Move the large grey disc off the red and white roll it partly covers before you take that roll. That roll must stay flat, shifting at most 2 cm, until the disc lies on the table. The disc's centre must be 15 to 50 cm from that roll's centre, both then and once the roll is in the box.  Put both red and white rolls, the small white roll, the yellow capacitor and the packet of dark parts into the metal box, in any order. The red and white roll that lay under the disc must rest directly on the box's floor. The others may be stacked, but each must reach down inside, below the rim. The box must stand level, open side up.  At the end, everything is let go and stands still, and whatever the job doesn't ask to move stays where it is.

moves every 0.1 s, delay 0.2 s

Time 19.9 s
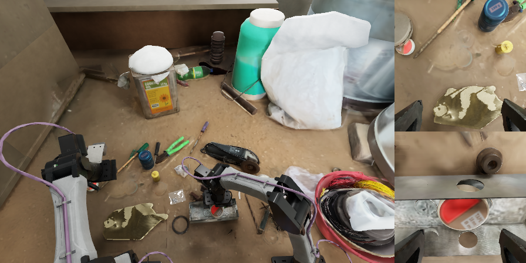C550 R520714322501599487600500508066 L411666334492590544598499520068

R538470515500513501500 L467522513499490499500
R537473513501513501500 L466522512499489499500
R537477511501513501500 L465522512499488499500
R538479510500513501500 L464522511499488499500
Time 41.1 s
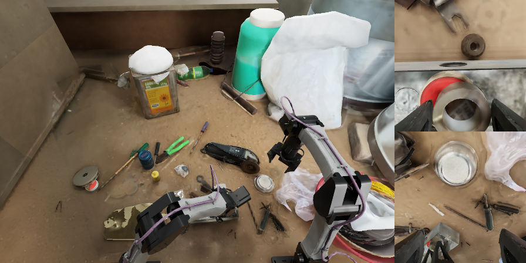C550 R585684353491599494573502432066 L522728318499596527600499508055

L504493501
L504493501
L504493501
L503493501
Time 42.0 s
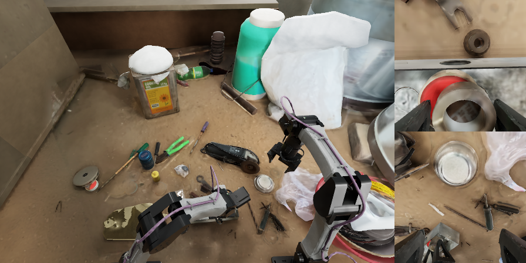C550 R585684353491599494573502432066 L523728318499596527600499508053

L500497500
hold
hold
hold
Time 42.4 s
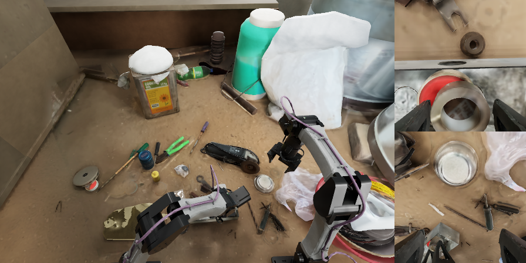C550 R585684353491599494573502432066 L524726318501596527600497508053

hold
L497501500
L494501500
L492501499
L490502498
L491503499
L494504500
L495505501
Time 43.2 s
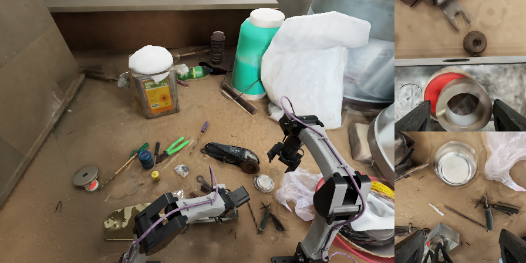C550 R585684353491599494573502432066 L522725317501596527600497508053

L496505501
L496505501
L495505501
L496504501
L497503501
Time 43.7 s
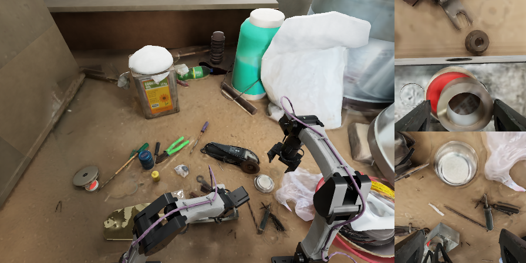C550 R585684353491599494573502432066 L521726317500596527600497508053

hold
hold
hold
L502486500
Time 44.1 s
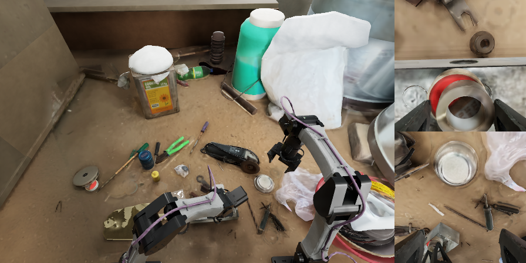C550 R585684353491599494573502432066 L521726318500596527600498507053

L503471500
L499458503
L496451506
L483459510499507501500
L472471513498513504500
L465483515497518505500
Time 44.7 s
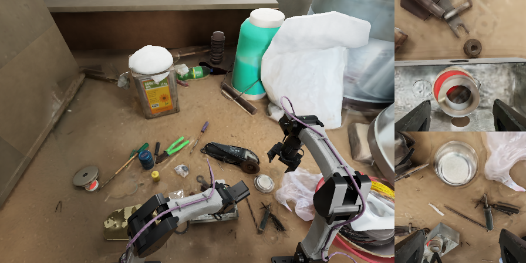C550 R585684353491599494573502432066 L521713320503596529600495507053

L463491514497521505500
L464497512496523505500
L467498512497525504500
L469498513497525503500
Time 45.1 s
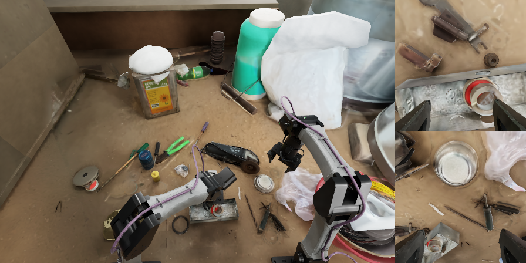C550 R585684353491599494573502432066 L508708326504596526600498492053

L470497514498525503500
L472496516498525502500
L472497516498526502500
L472498515498526502500
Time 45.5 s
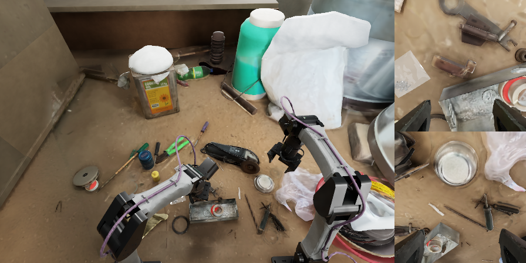C550 R585684353491599494573502432066 L495707332505597522596501473053

L471498513497526502500
L471497513497526502500
L471496513497526501500
L472495514498526501500
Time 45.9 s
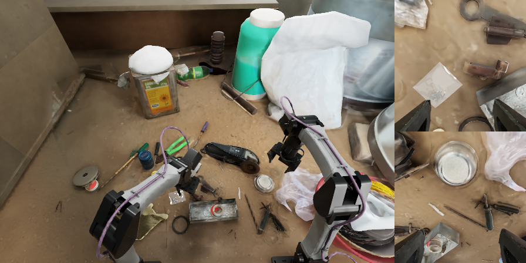C550 R585684353491599494573502432066 L483707339507598519589503454053

L474493516498526500500
L475492518498526500500
L475494519498526500500
L474499518497526501500
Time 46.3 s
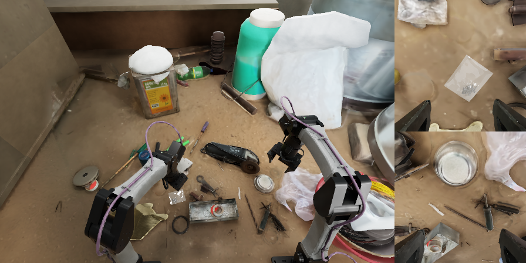C550 R585684353491599494573502432066 L470704344509598516577503436053

L474502516495526501500
L474502516495526501500
L474501516495525501500
L485502510496519500500
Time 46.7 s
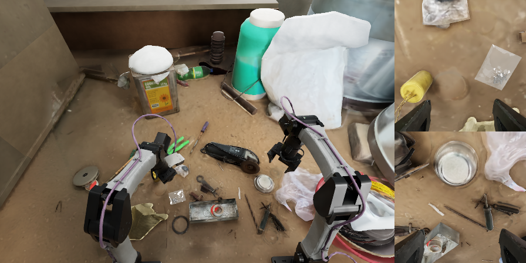C550 R585684353491599494573502432066 L457703352509599513560504420053

L487503508495518499500
L488504507495517499500
L487503509495516499500
L491504506496511499500
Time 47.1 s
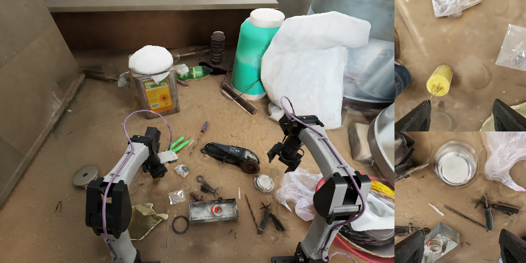C550 R585684353491599494573502432066 L451702356509599510548504412053

L495504504496510498500
L497504503496509498500
L495504506496508498500
L495505506496507498500
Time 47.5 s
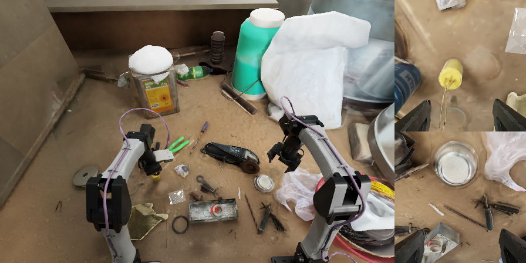C550 R585684353491599494573502432066 L446701359509599508538504408053

L496505505496507498500
L498505503496507498500
L498505503496506498500
L499505503496505498500
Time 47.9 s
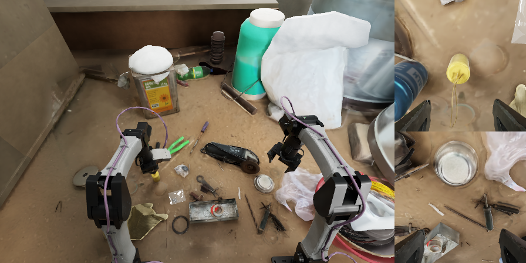C550 R585684353491599494573502432066 L443701360509599507532503405053

L501506502496503498500
L503507501496502498500
L504507500496501498500
L504506501496501497500
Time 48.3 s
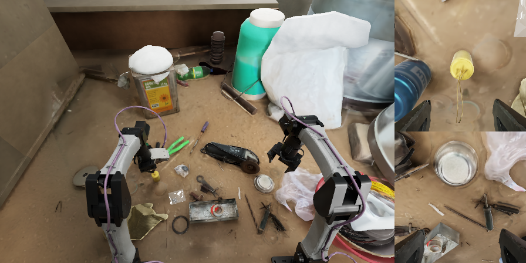C550 R585684353491599494573502432066 L442701361509599506530503405053

L504506501497501497500
L504505501497500498500
L503503499
L502501500
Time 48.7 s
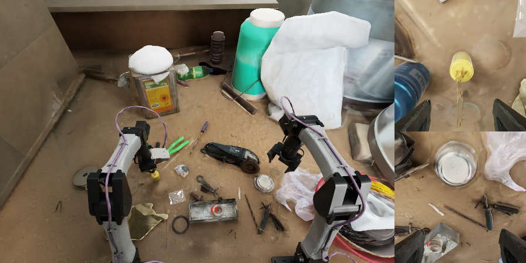C550 R585684353491599494573502432066 L443702361510599503529500404053

hold
hold
hold
hold
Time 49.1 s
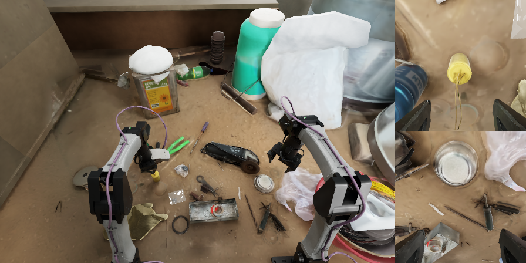C550 R585684353491599494573502432066 L443702361511599503529499404053

L501511501500500500507
L502521502500500500507
L503530503
L503537502
L502527503
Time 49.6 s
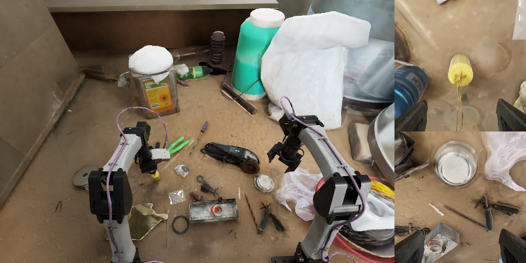C550 R585684353491599494573502432066 L443707361511599501529498404059

L501523504
L501520505503499499500
L501522503
L501519501
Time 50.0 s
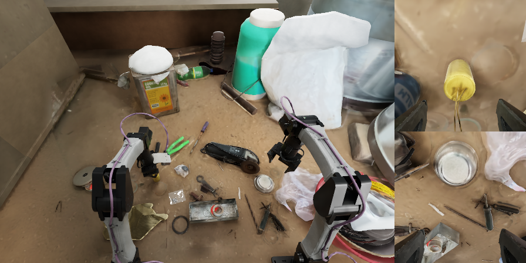C550 R585684353491599494573502432066 L443713362511599502529498404059

L502516502
L502514501
L501515500
L500516499
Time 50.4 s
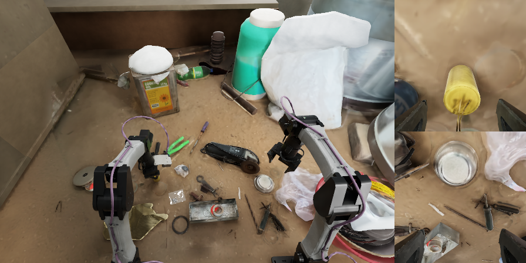C550 R585684353491599494573502432066 L443718362512599503529499404059

L501516499
L501515499
L501513498
L501510498
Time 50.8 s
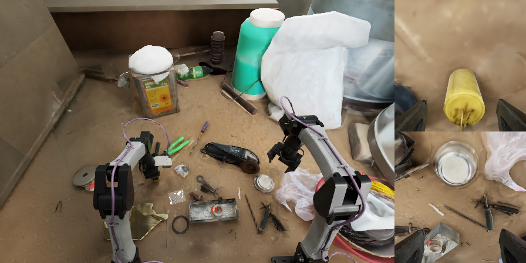C550 R585684353491599494573502432066 L443721362512599503529499404059

L501508498
L501507498
L500507497
L500506497
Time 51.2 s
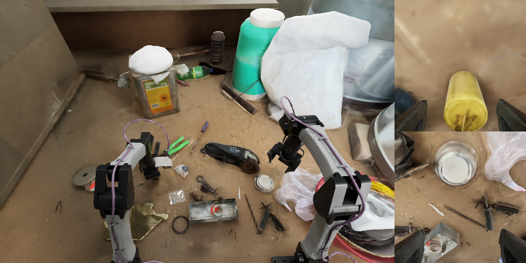C550 R585684353491599494573502432066 L443721363512599503529500404059

L501506496
L501505497
L500503499
hold
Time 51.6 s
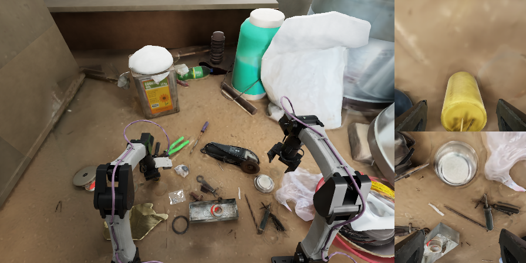C550 R585684353491599494573502432066 L443723362512599503530499404059

hold
hold
hold
hold
